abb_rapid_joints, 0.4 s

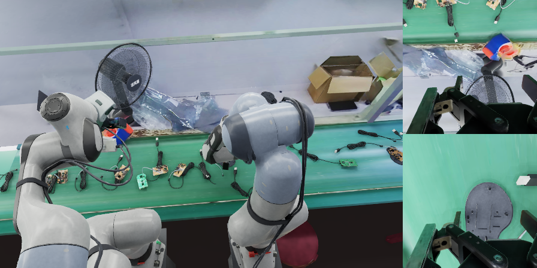R joints 16 11 -5 -157 6 167 -73, 385 -167 10, -1 -1 -100, -98 20 0, 87. L joints 4 -62 6 -158 2 125 9, 352 288 404, 47 1 -88, 1 100 1, 88. Camera -194 -30 1113, 56 -2 -82, -7 -100 -3
T_ROB_R: MoveAbsJ [15.7,10.6,-5.4,-156.8,5.7,167.2,-72.9], vmax, fine, tool0;
T_ROB_R: g_MoveTo 87.5;
T_ROB_L: MoveAbsJ [3.9,-61.9,6.3,-158.2,1.8,125.5,8.6], vmax, fine, tool0;
T_ROB_L: g_MoveTo 88.0;

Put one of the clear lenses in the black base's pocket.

T_ROB_R: MoveAbsJ [15.9,2.1,-7.5,-155.5,2.0,157.6,-68.7], vmax, fine, tool0;
T_ROB_R: g_MoveTo 47.7;
